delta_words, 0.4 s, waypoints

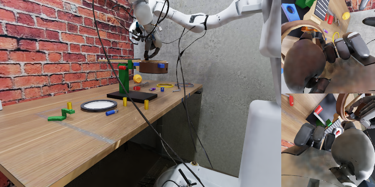R -6 -97 1008, 40 86 -31, 87 -46 -16, 24, tips -63 -146 228, -60 -177 227, -30 -140 134, -6 -137 139, 10 -146 127. L 35 -3 917, -52 74 43, 60 -4 80, 10, tips -54 160 214, -54 180 216, -28 153 120, -7 157 116, 12 161 110. Camera 242, 0 22 98, 100 0 0

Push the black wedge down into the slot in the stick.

R right 0 tipaway 0 open 2t500500500i500501500m500500500 L left 1 down 4 near 1 tipaway 0 close 10t500500500i500500500m500500500r500500500
